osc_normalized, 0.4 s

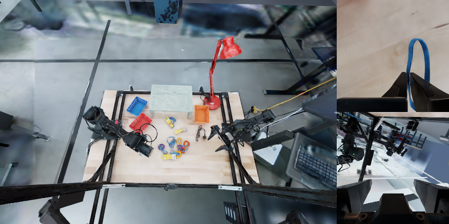R -127 -249 198, -59 81 -2, -76 -56 -32, 79. L -142 212 93, 1 0 -100, -39 -92 -1, 3. Camera -307 26 1043, 43 0 -90, 1 -100 0

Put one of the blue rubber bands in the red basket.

[0.000, 0.000, 0.000, 0.000, 0.000, 0.000, -1.00, 0.449, 0.117, 0.063, -0.008, 0.003, 0.148, 1.00]
